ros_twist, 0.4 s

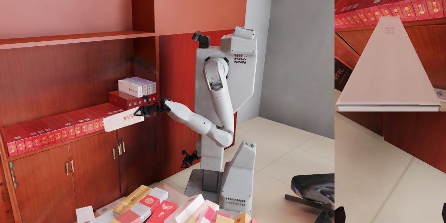R 291 -317 -237, 74 1 -67, 1 -100 0, 89. L 479 299 457, 92 2 -39, -16 -89 -43, 43. Base. Camera -184 1995 1138, 24 -91 -34, -97 -26 0

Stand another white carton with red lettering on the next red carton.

right_twist: {linear: {x: 0.000, y: 0.000, z: 0.000}, angular: {x: 0.00, y: 0.00, z: 0.00}}
right_gripper: {position: 0.089}
left_twist: {linear: {x: 0.051, y: -0.096, z: 0.030}, angular: {x: -0.24, y: -0.11, z: -0.20}}
left_gripper: {position: 0.036}
cmd_vel: {linear: {x: 0.000, y: 0.000}, angular: {z: 0.000}}
